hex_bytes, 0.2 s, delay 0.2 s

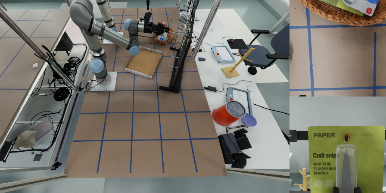R 165 509 843, 97 0 -23, -23 1 -97, 17. L 26 643 1484, 0 100 0, 1 0 -100, 87. Camera 997, -1 87 48, 100 1 0

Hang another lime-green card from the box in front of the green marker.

7FF8028557CD801800FFF800800800800800800010
